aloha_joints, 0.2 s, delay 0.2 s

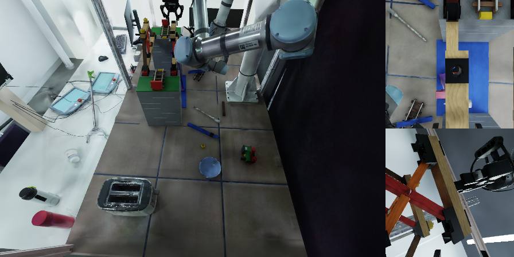R joints 19 -42 74 63 35 -116, 501 -102 453, 76 18 62, -53 -39 76, 48. L joints -57 -177 -84 -39 -125 222, 552 5 547, 1 2 -100, 100 7 2, 44. Camera 384 1118 1019, 2 -57 -82, -100 -5 1
[-0.992, -3.084, -1.468, -0.688, -2.183, 3.867, 0.50, 0.323, -0.727, 1.290, 1.092, 0.609, -2.032, 0.55]

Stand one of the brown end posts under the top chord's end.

[-1.013, -3.116, -1.453, -0.660, -2.192, 3.887, 0.50, 0.323, -0.727, 1.290, 1.092, 0.609, -2.032, 0.55]
